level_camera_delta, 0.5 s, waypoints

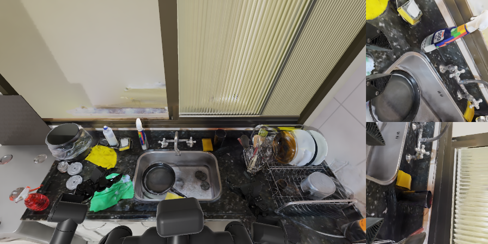R 304 897 449, -28 24 93, 96 -1 29, 108. L -382 915 453, 39 57 72, 78 21 -59, 41. Camera 1075, 0 73 69, 100 0 0

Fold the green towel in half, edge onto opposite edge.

L457534528469543543499
